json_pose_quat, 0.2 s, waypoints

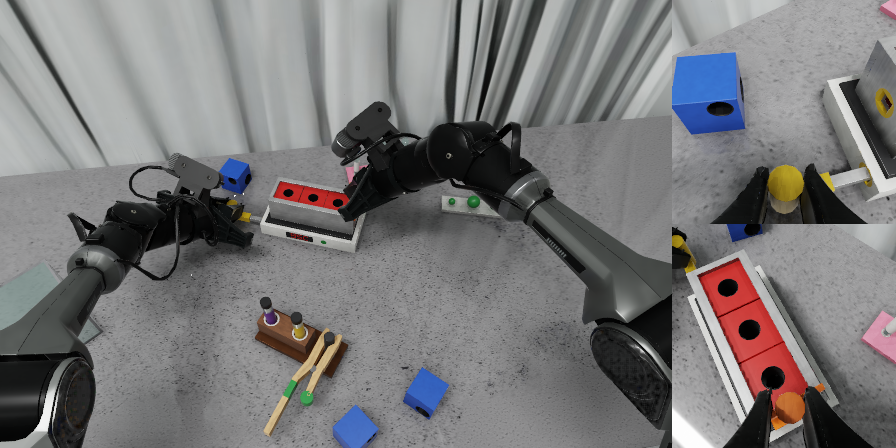R 477 -45 119, 49 45 -75, 67 -74 0, 13. L 528 152 40, 65 -50 -57, -61 -79 0, 17. Camera 8 50 657, 60 -8 -80, -14 -99 0
{"right": {"position": [0.477, -0.045, 0.119], "rotation": [0.128, -0.872, -0.336, -0.333], "gripper": 0.013}, "left": {"position": [0.528, 0.152, 0.040], "rotation": [0.146, 0.839, -0.285, 0.440], "gripper": 0.017}}

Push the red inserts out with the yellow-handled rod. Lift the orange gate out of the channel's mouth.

{"right": {"position": [0.473, -0.044, 0.171], "rotation": [0.125, -0.871, -0.336, -0.335], "gripper": 0.000}, "left": {"position": [0.549, 0.207, 0.044], "gripper": 0.000}}
